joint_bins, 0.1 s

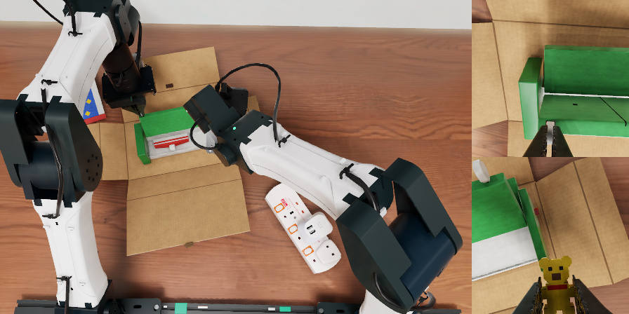R joints 44 110 78 -31 21 40, 373 20 106, 54 2 -84, 3 -100 0, 23. L joints -4 132 121 -85 3 -17, 419 224 117, -11 -4 -99, 24 -97 1, 5. Camera 43 1 750, 39 1 -92, 2 -100 -1

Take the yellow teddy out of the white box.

125 123 120 131 128 127 19 128 128 128 128 128 128 0
